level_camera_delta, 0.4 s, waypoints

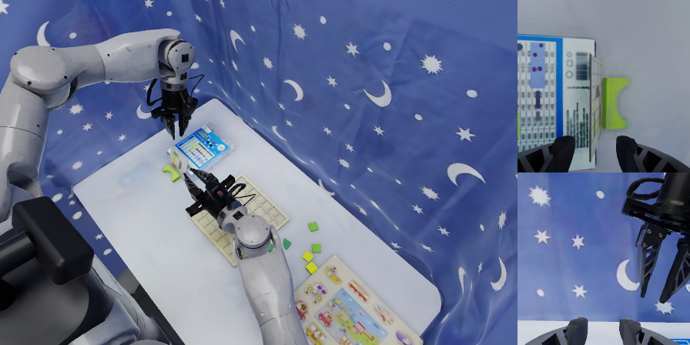R -183 791 472, -69 6 72, 72 0 69, 21. L -252 834 651, -12 93 -35, -69 -33 -64, 25. Camera 984, 0 85 52, 100 0 0

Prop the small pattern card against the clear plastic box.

done
